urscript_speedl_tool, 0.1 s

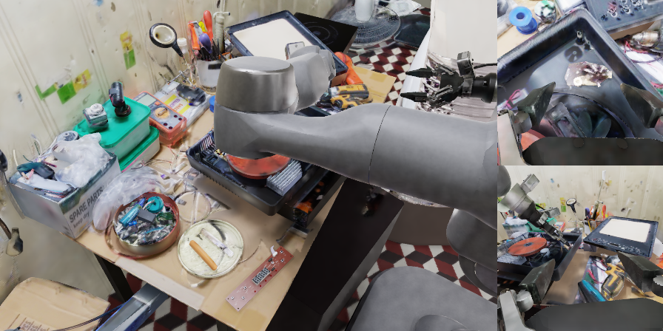R 386 611 819, -90 22 37, 37 -4 93, 88. L 95 723 850, -10 83 56, 98 -2 21, 88. Camera 833, 0 74 67, 100 0 0

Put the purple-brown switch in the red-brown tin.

speedl(in_tool([0.000, 0.000, 0.000, 0.00, 0.00, 0.00]), a=5) # right
rq_move(0) # right
speedl(in_tool([0.007, 0.002, 0.056, 0.00, 0.00, 0.00]), a=5) # left
rq_move(0) # left
